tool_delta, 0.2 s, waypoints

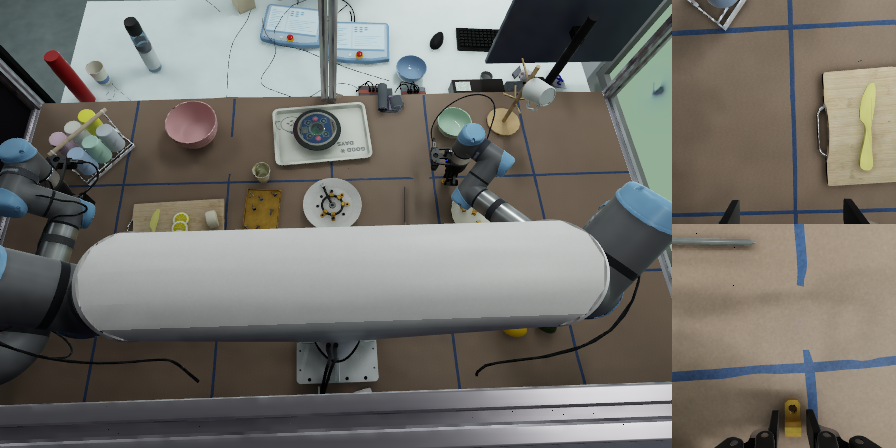R 442 1419 758, 0 100 0, 4 0 100, 28. L -808 1223 524, -2 99 -13, 100 2 -1, 88. Camera 1438, 1 93 37, 100 -1 0

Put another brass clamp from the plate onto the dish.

R500500500500500500497 L500500500500500500501
